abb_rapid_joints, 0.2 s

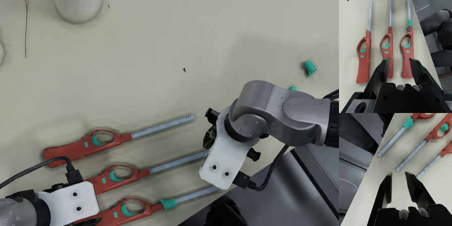R joints -51 -79 49 -26 7 11 66, 214 -140 50, -1 31 -95, 85 50 15, 25. L joints -62 62 -53 -4 -24 16 -69, 246 74 47, -15 -58 -80, -96 27 -1, 43. Camera 157 -11 827, 19 -12 -97, -54 -84 0
T_ROB_R: MoveAbsJ [-50.9,-79.2,48.5,-25.7,7.0,10.8,66.3], vmax, fine, tool0;
T_ROB_R: g_MoveTo 25.3;
T_ROB_L: MoveAbsJ [-61.6,62.1,-53.1,-3.5,-24.1,15.8,-68.8], vmax, fine, tool0;
T_ROB_L: g_MoveTo 43.1;

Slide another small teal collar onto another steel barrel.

T_ROB_R: MoveAbsJ [-52.6,-81.7,49.6,-20.0,-0.6,-3.6,69.7], vmax, fine, tool0;
T_ROB_R: g_MoveTo 26.2;
T_ROB_L: MoveAbsJ [-63.0,60.8,-53.5,-1.1,-23.4,15.4,-69.8], vmax, fine, tool0;
T_ROB_L: g_MoveTo 44.0;
